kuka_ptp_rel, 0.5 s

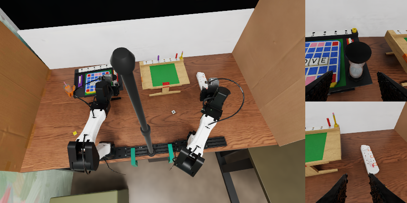R joints -38 44 41 -24 -27 -13, 267 -355 264, 90 -13 -41, -14 -99 2, 30. L joints -8 65 44 -3 -2 -2, 378 202 243, 91 -9 -41, -10 -100 0, 61. Camera -194 -10 1011, 48 -3 -88, -10 -99 -2

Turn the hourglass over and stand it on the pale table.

R: PTP_REL {A1 -1.69, A2 -2.20, A3 -0.93, A4 -2.29, A5 -1.33, A6 -0.51}
R: GRIP(30.0)
L: PTP_REL {A1 0.14, A2 0.08, A3 0.10, A4 0.11, A5 -0.03, A6 -0.04}
L: GRIP(62.4)
